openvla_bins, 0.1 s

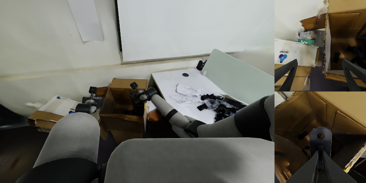R -19 49 772, -40 16 90, 79 -43 43, 9. L -306 72 718, -11 -7 99, 99 12 12, 89. Base. Camera 702, -2 -71 -71

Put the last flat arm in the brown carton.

126 127 128 128 127 128 103 128 128 128 128 128 128 253 128 128 128
